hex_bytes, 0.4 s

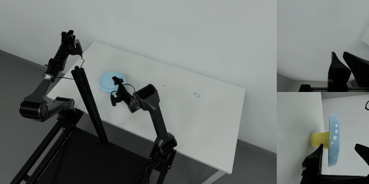R -147 968 756, -55 10 83, -5 -99 9, 99. L -366 690 885, 15 -5 99, -3 100 6, 28. Camera 1069, 0 81 58, 100 0 0

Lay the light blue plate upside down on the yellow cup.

7FD7F466A8747FE7FA00D800800800800800800B80
